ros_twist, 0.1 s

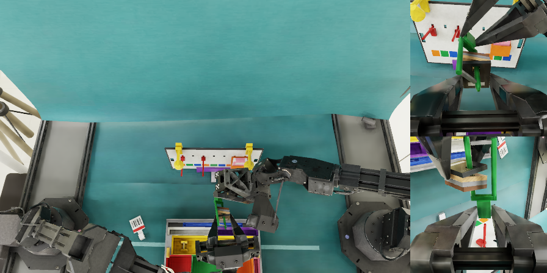R 75 -23 200, -9 64 -76, 3 77 64, 16. L 23 -30 169, 97 7 -22, 8 -100 3, 29. Camera -147 -4 1031, 42 3 -91, 2 -100 -2

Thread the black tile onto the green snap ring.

right_twist: {linear: {x: 0.000, y: 0.000, z: 0.000}, angular: {x: 0.00, y: 0.00, z: 0.00}}
right_gripper: {position: 0.000}
left_twist: {linear: {x: 0.003, y: 0.001, z: 0.005}, angular: {x: 0.03, y: 0.01, z: 0.00}}
left_gripper: {position: 0.021}
